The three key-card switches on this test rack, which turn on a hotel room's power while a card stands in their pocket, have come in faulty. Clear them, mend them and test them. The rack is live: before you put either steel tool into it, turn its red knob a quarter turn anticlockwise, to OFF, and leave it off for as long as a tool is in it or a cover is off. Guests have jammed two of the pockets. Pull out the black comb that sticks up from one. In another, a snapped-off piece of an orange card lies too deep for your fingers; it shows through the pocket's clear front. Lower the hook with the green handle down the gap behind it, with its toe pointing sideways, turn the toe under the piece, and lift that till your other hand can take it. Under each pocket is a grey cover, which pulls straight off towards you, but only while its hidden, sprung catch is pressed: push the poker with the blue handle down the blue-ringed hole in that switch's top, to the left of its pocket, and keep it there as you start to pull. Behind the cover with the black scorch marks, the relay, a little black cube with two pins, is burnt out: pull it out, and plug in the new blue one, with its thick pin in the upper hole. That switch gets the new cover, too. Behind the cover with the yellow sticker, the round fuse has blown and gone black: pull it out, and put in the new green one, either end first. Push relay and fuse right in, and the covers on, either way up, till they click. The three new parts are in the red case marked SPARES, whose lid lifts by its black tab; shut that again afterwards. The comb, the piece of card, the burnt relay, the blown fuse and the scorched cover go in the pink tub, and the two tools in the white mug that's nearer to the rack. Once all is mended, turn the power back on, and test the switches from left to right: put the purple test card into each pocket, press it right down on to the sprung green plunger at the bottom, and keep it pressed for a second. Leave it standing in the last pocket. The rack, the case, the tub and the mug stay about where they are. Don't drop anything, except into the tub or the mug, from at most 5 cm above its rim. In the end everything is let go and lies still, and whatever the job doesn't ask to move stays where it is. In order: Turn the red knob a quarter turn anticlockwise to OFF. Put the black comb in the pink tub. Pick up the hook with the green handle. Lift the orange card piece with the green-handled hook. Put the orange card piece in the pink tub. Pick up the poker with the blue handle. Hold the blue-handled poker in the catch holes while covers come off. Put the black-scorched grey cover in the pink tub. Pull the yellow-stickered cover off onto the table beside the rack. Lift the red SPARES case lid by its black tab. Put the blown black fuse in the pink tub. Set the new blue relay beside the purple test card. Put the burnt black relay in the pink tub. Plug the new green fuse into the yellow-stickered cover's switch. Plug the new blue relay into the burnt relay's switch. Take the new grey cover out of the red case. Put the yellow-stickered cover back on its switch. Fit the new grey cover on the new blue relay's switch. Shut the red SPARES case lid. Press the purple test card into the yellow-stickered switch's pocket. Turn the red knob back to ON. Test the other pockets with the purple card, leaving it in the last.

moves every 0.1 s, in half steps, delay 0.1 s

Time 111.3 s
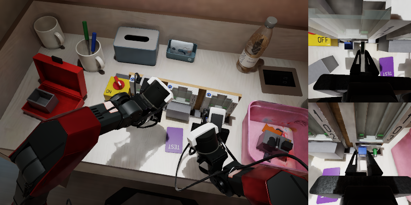C559 R545661331520544588598500478022 L498662340514583554597499476009

L502502518
L503500514
L503500514
L502502518
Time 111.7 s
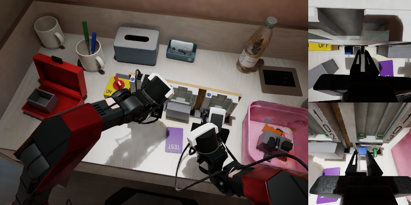C559 R545661331520544588598500478021 L499662342514583554597500476009

L502502518
L500500500500500500492
hold
hold
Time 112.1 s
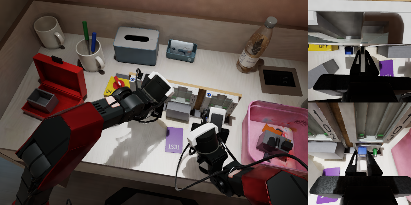C559 R545661331520544588598500478021 L499662342514584553597500475009

hold
R500500502500500500514 L500500502500500500514
R500500502500500500512 L500500502500500500512
R500500500500500500510 L500500502500500500509
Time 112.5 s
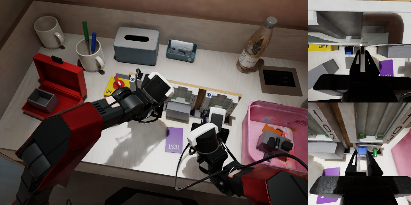C559 R546661331520544588597501478031 L499662342514584553597500475019

R497502497
R497502497
R497502497
R497500497
R497500495
R499500494 L494498481
R499502494 L489496461
R492500475 L475488446500496500500
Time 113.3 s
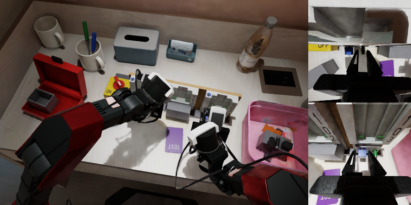C559 R545661332520543588597501478032 L498663341513584553597500476020

R488498456 L468474442500492498500
R473496426498498490500 L438456471498476498508
R461488408500498484500 L412444499496464499508
R434486398506496470516 L392432520496454499512
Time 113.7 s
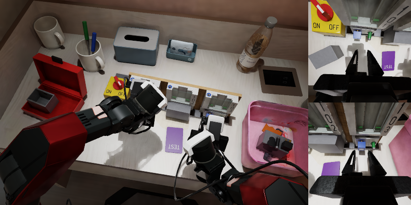C559 R543661323523543587597497476032 L489658334508585552599499486024

R417486396513494456516 L385424526497448497509
R382488432513486477516 L381426527497446495513
R362490472512480499509 L379434527497446495509
R358490499512482516510 L373456529495444497513
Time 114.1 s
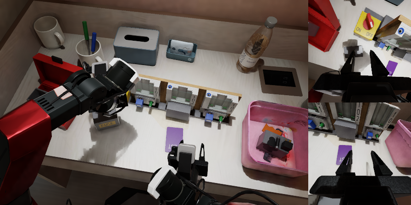C559 R526658308526531591596482479051 L467645338491587549598498522039

R360492505509482523507 L369476528495442497509
R356494500508480525510 L367506528495440497513
R357494495508482527507 L368530526495440497509
R357496483506480527510 L374556522491444498512
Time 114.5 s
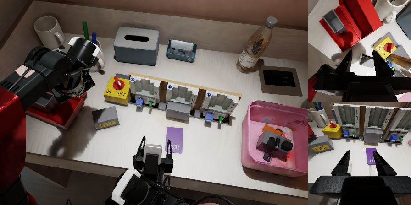C559 R500654310511527596599501488063 L442641344476588540581495558055

R357498477504480528507 L376568522491446498508
R360498470504478526510 L384572520491448498511
R363500467501478524507 L387570517491450498508
R394512502493476506513 L415554513494462499508
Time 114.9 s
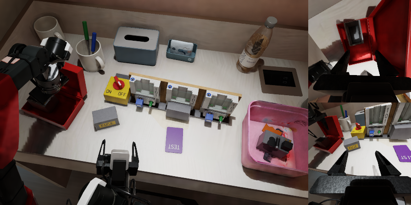C559 R473652307493523597598521502075 L418653349466591525555497584069

R422522536487474489510 L436540508496472499505
R475530581483478471513 L470520505498486500500
R510534608481478461508 L490508500
R528528594485484469508
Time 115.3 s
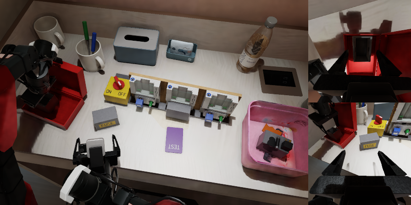C559 R460656315477534591597512520091 L407660350463591516540500592074

R528520570489490478500
R514512527493494487500
R503504503
R496502493
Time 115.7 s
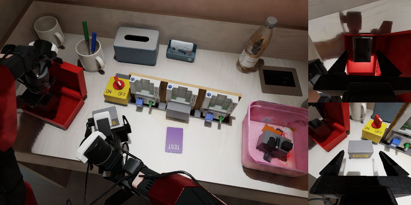C559 R465659328477542588597501525096 L407660350463591516540500592075

R496500493
R496502493
R498502492
R498502490
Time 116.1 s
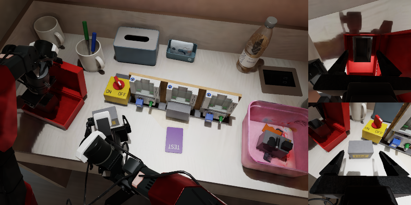C559 R465659328477542588597501525096 L407660350463591516540500592075

R498502490
R498502492
R498500492
R498500490
R498500492
R496500493
R496500493
R498500490
R498502490
R498500490
R498500492
R498500490
R498500492
R498500492
R498500490
R498500492
R498500492
R498500492
R493514497 L498514500498502498496
R486528501497496497500 L494530501
R487538505497496497500 L494536499
R492538508 L493534497
R495532507 L495522497
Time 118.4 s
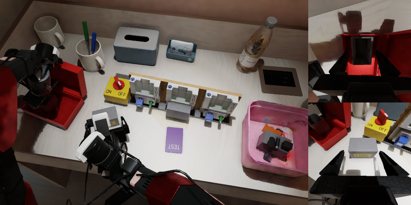C559 R463664329476543587596500527096 L407664351463591518540499591071

R495526507497498497500 L496514499
R499516504 L498506500498500500460
R500508502 L498504500498500500460
R502504498500500498460 L498504498498500498460
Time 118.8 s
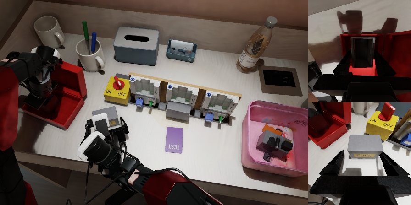C559 R462667330475544586596500528096 L407666351463591517540499592056

R500502498500500500460 L500502500500500498460
R500502498500500500460 L498502500500500500460
R500502498500500498460 L498502500500500500460
R502500498500500498460
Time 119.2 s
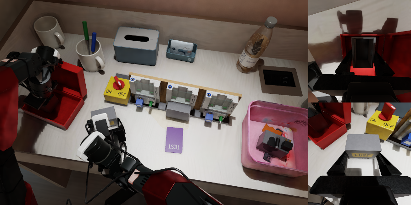C559 R462667330475544586596500528075 L407666351463591517540499591053

R502502498500500498460
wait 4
L498480500
L500458500
R503480487 L500446502
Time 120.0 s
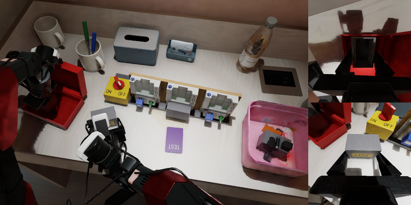C559 R462667331475544586596500528075 L406665350463591516540501592053

R505458476 L501444506
R508452474500500502490 L501460504
R502442475503500505490 L501474504
R500452484503500505490 L500488502
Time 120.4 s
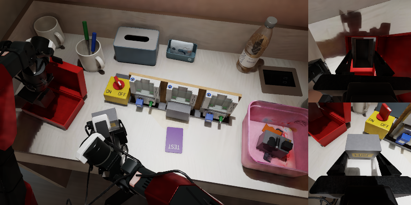C559 R464664327476546586596498528075 L406658351463591516540501592053

R500468490 L500492502
R499482494 L500494500
R497490497 L500494500
R497492497 L500496500
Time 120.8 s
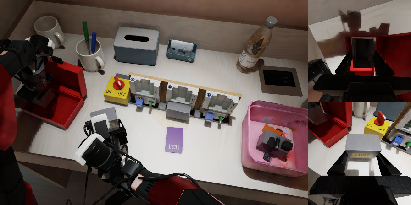C559 R464660326476545586596499528075 L406657351463591516540500592053

R498492498 L502496502
R498490498 L502496502
R498490498 L502494502
R498492498 L502494500
R498492498 L502496500
R498490498
R498490498 L502496500
R498490498 L502496500
R498490498 L502496500
R498492498 L502496500
R498492498 L502496500
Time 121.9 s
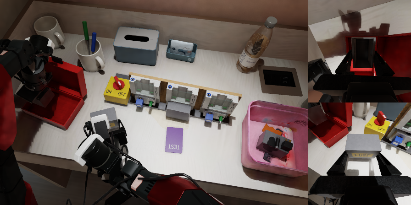C559 R464660325476545586596499528075 L406657351463591516540500592053

R498494500
hold
hold
hold
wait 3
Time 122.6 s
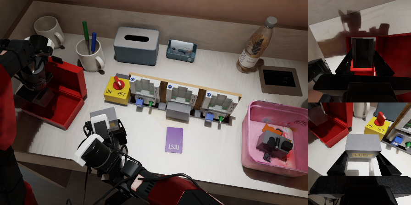C559 R464660325475545586596499528075 L406656351463591516540500592053

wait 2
R524502507500514502490
R549506516503530503490
R584516520500548500490
R607526521498558498490
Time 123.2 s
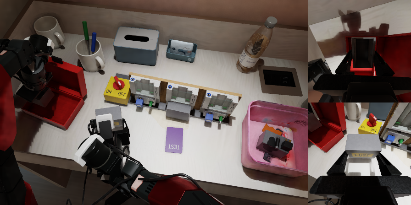C559 R472659327491543590600503509075 L406656351463591516540500592053

R606526525497556497490
R594524524499550496490
R556518528499528496490
R529518537497510495490
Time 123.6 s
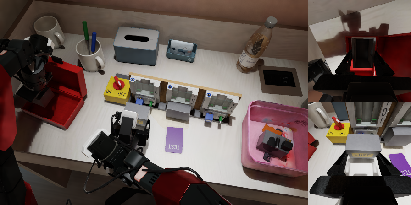C559 R488661331519542589597504478075 L406656351463591516540500592053

R514512534
R512510526
R507508515
R504510507
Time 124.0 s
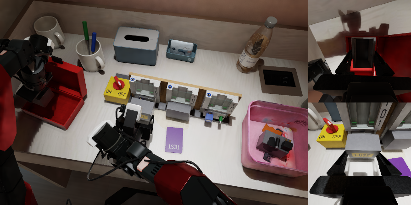C559 R491662336522543588597502475075 L406656351463591516540500592053

R502508502
R502508500
R502510500
R502510502
R502510502
R502510502
R502510502
R502510502
R502506502
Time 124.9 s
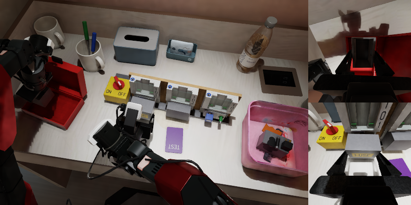C559 R491662336522543588597502475075 L406656351463591516540500592053

R502504500
hold
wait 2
R502508502497498497490
R503512505497496495490
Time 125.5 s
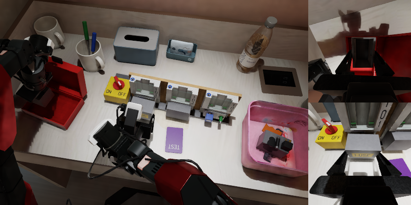C559 R491662336522543588597501475075 L406656351463591516540500592053

R504510507
R506506509
R505502511
R505500513
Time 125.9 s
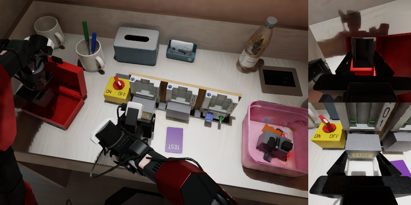C559 R492664338522543587597499476075 L406656351463591516540500592053

R504500516
R503500514
R503500514
R506500517
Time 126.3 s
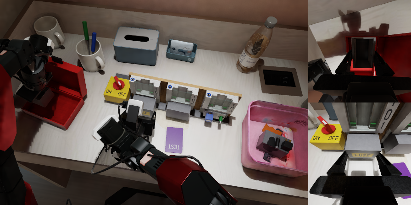C559 R492664340521544587597499477075 L406656351463591516540500592053

R506502517
R506502517
R506504517
R508504517
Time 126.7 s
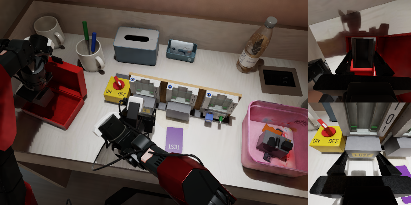C559 R493663342521543587597499477075 L406656351463591516540500592053

R510504518
R511504520
R508502519
R500500500
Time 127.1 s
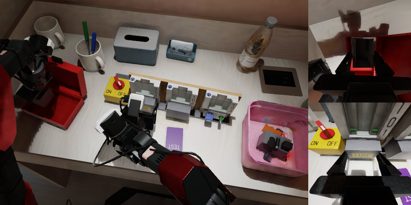C559 R493664344521544587597499477075 L406656351463591516540500592053

R500500500500500500490
hold
hold
R500500498
R499500494
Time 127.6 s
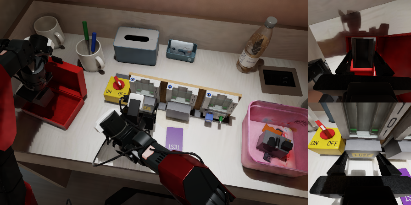C559 R493664344521544587597499477075 L406656351463591516540500592053

R498500492
R497502488
R498502492
R499504494
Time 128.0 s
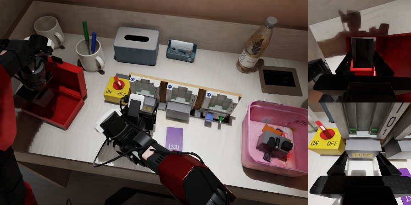C559 R493664344521544587597500477075 L406656351463591516540500592053

R499504494
R499504494
R499504494
R499506494
R499504494
R499504494
R499504494
R499506494
R499506494
R499504494
R499504494
R499506494
R499506494
R499504494
R499504494
R499506494
R499506494
R499506494
R499504494
R499506494
R500500500500500500490
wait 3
R500500500500500500514 L519492492502510491490
R500500500500500500512 L539482483502520483490
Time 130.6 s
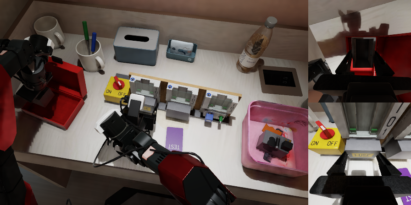C559 R493664344521544587597500477075 L407656350465592517542499591053

R500500500500500500510 L568466464506534472490
L592456454508544463490
L605448446509550459490
L607446445511552459490
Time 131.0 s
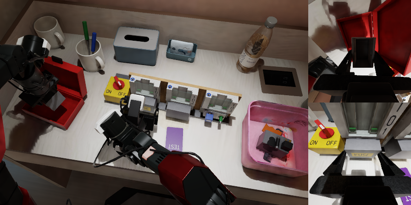C559 R493664343521544587597499477085 L424648343496596527564482575053

R494498481 L606450443511552457490
R490496463 L608450443509552457490
R484480440502492502500 L608450445509552457490
R486462427505484503500 L608450443509554457490
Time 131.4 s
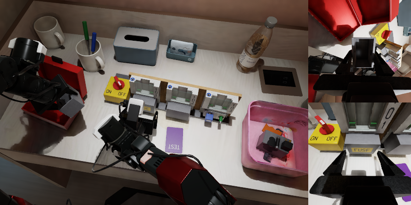C559 R492665339521544587597499477085 L444639333531591528576458549053

R502426426513460511500 L606450441509554457490
R515398429518440516500 L608450443507552457490
R532376425522428524506 L608450443509552457490
R543362418526422525506 L608450443508554455490
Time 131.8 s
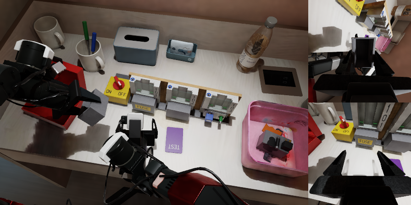C559 R489656327495540592600504503086 L466628322566574514572433518053

R548354413529418526506 L604452444509552457490
R550354413529420528500 L599458449508550461490
R553366425526432525500 L573472461506536472490
R545380435523438521500 L550484476502524481490
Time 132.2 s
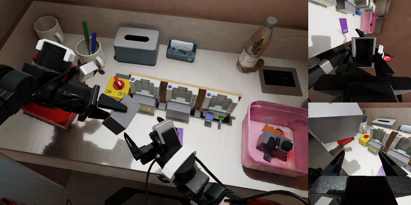C559 R495629309435518574576515563092 L487617310586549490548413489053

R535410453518454516500 L528492488500514490490
R527428467515466513500 L515498495501508496490
R502460491508482506500 L508500498
R485482514505494503500
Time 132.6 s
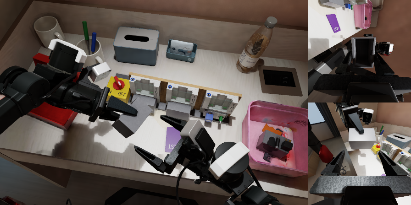C559 R498618302417508555556514582092 L490616308588546485544411486053

R483492514
R492504508
R498504502
hold
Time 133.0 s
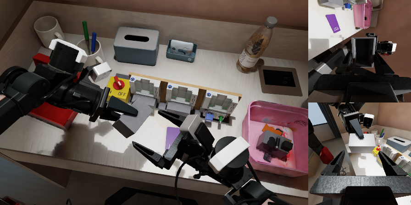C559 R497616303416506554554513583092 L490616308588545485543411486053

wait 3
R480506513498500498500
R462510523495500497500
R456512524
R464512522
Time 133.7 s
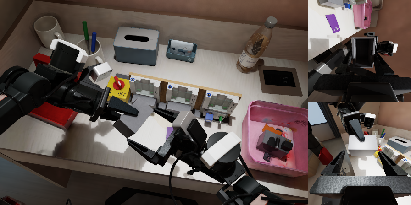C559 R493616306416507554554513583092 L490616308588545484543411486053

R478508513
R489504507
R496500501498500500460
R498498500500500502460
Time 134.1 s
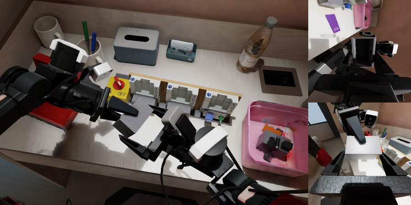C559 R489618308416508554554514583086 L490616308588545484543411486053

R498500500500500500460
R498500500500500500460
R498500500498500500460
R498500500500500500460
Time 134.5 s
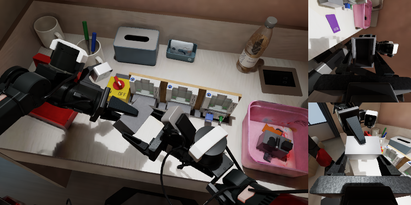C559 R489618308416508554554514583075 L490616308588545484543411486053

L500500500500500500518
L500500500500500500518
L500500500500500500516
R500496498
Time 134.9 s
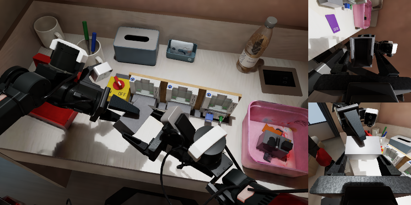C559 R489619308416509554554514583075 L490616308588545484543411485068

R500494498
R500496500
hold
hold
R500496500
R500494500
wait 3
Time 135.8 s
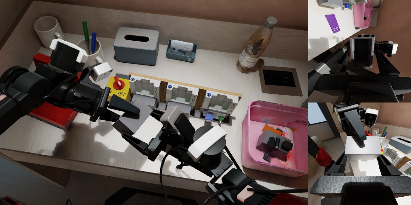C559 R489618308416509554554514583075 L490616308588545484543411485070

hold
L480490504
L461480507
L436474525503494503500
L421474539508492506500
R519518504496512499490 L415494568523484519488
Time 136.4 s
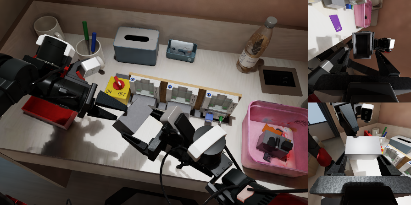C559 R489618308416509554554514583075 L482613310587547485544412482070

R541532507493524495490 L417516595533476529488
R572562508485540487490 L417522603542476531483
R594570509482554486490 L415524603544476533489
R606580507480560484490 L415522603544476533484
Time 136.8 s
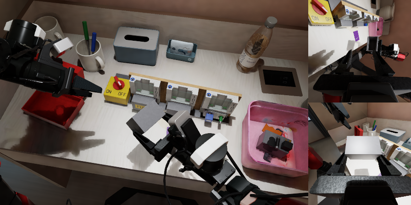C559 R499627311431517570572516567075 L466616327576564510564429470052

R608586506480562484490 L414524601544476533489
R608588506478562483490 L412528600542476533483
R606590507478562483490 L413528596542476533488
R607590509478562483490 L415526595544476533484
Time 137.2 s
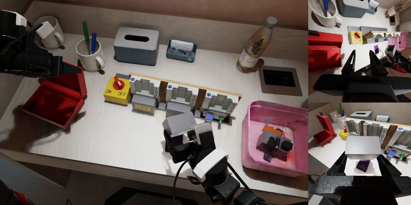C559 R521643314471534589596514526075 L449621348555572543583459463032

R607594513478562483490 L415526595544478533489
R597590511478554483490 L416528591540478532485
R587580511480548484490 L419530586536478531490
R555548525488530491490 L448540561502488526493
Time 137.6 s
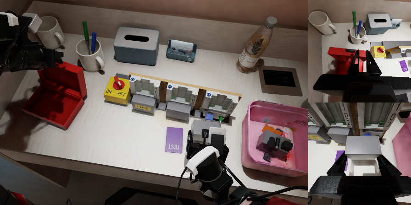C559 R540659315512547588599505485075 L432624367529563572595491469014

R531524536495512495490 L474554541466494522500
R516508533 L493544530456498516500
R512506524 L501532524461500511500
R505504513 L503516514479500505500
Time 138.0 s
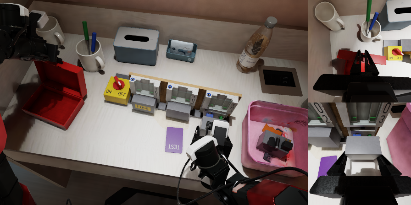C559 R547663321522549584597500475075 L427634375516581557597500474008

R504502507 L502504510494500501500
hold
L500494500
hold
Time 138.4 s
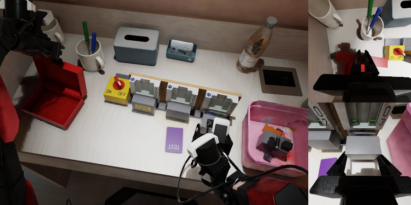C559 R547663322522549584597501475075 L427635376515583554596499474008

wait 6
R501500506498500498490
R502500510
R502500510
R504500509
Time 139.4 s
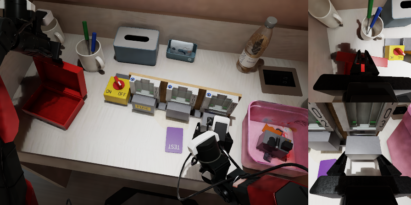C559 R547663324522550584597500475075 L427635376515583554597499474008

R504500509
R505500511
R503502512
R503502514
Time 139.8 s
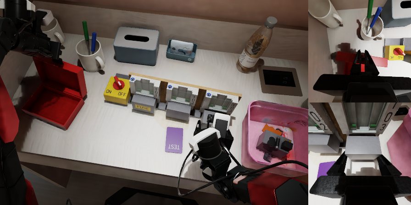C559 R548663326522550584597500475075 L427635376515583554597499474008

R503502514
R505500511
R505500511
R505500513
